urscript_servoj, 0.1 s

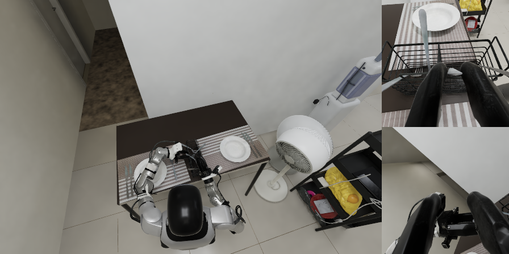R joints 2 -29 28 -31 72 -23 1, 293 -89 248, 86 28 43, 52 -44 -74, 28. L joints -66 31 -42 36 -34 17 -62, 365 -26 177, 11 -88 -46, -99 -11 -2, 13. Camera -123 -26 1061, 62 -4 -79, -9 -100 -3
servoj([0.0429, -0.5109, 0.4830, -0.5368, 1.2512, -0.3961, 0.0150]) # right
rq_move(152) # right
servoj([-1.1449, 0.5342, -0.7340, 0.6288, -0.5943, 0.3006, -1.0777]) # left
rq_move(206) # left

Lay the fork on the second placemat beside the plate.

rq_move(149) # right
servoj([-1.1431, 0.5319, -0.7418, 0.6194, -0.5952, 0.3131, -1.0721]) # left
rq_move(255) # left
